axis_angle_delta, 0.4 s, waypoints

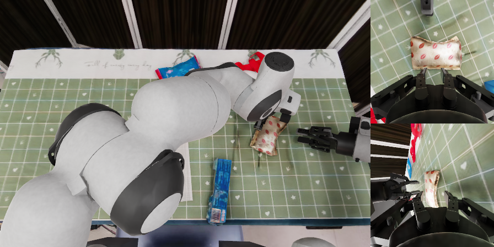R 438 -427 56, 35 80 -49, -20 -45 -87, 51. L 485 -284 60, -7 -15 -99, -92 39 0, 34. Camera 151 -15 851, 37 0 -93, 3 -100 1

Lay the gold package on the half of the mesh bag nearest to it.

right position: 0.3 1.2 -1.1; rotation: -0.84 0.53 0.12 0.4; gripper: 5.1
left position: -0.4 0.1 -3.6; rotation: -0.77 0.42 -0.48 0.2; gripper: 3.4
